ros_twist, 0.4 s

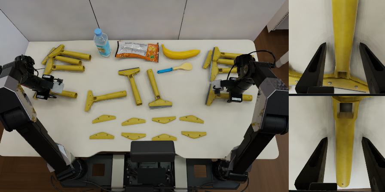R 323 -362 18, 1 1 -100, 99 -12 1, 50. L 343 440 20, 11 -20 -97, -97 19 -15, 51. Camera -3 2 857, 36 2 -93, 1 -100 -2

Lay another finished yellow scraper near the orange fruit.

right_twist: {linear: {x: -0.001, y: 0.000, z: 0.024}, angular: {x: 0.00, y: 0.00, z: 0.00}}
right_gripper: {position: 0.052}
left_twist: {linear: {x: 0.000, y: -0.006, z: 0.052}, angular: {x: -0.01, y: 0.00, z: 0.04}}
left_gripper: {position: 0.052}
